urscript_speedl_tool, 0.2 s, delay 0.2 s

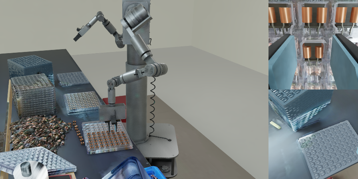R -479 481 2571, -72 69 6, 5 -3 100, 82. L -128 841 1629, 0 100 -1, -97 0 -25, 30. Base. Camera 885, 0 34 94, 100 0 0

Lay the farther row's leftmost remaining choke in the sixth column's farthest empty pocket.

speedl(in_tool([0.000, 0.000, 0.000, 0.00, 0.00, 0.00]), a=5) # right
rq_move(0) # right
speedl(in_tool([-0.018, 0.010, -0.018, -0.03, -0.03, 0.01]), a=5) # left
rq_move(168) # left
set_base([0.000, 0.000, 0.00])
